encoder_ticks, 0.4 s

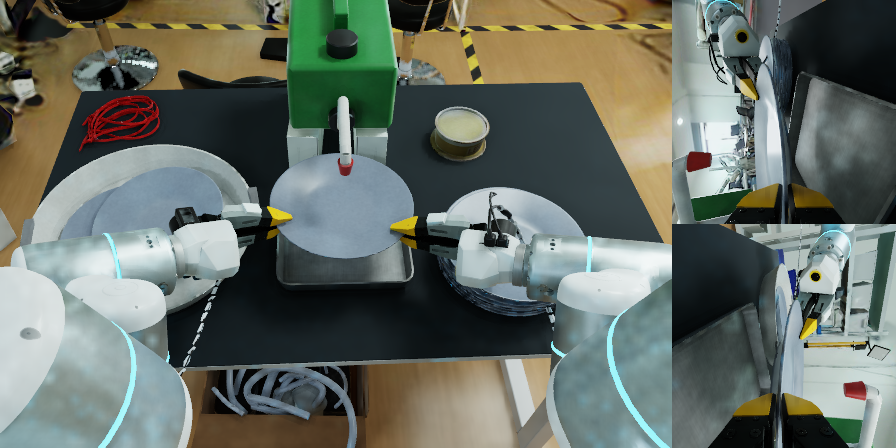R joints -73 93 -53 129 -17 72 -123, 634 -85 114, 32 92 -24, 13 20 97, 3. L joints 68 89 54 130 28 86 119, 655 102 118, 43 -85 -31, -13 28 -95, 4. Camera 57 38 845, 63 -2 -78, -2 -100 1
1217,3109,1443,3517,1850,2869,649,3,2818,3059,2658,3525,2362,3030,3398,4

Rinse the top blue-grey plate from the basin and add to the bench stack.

1215,3113,1444,3515,1852,2867,648,0,2814,3061,2663,3520,2371,3022,3392,0
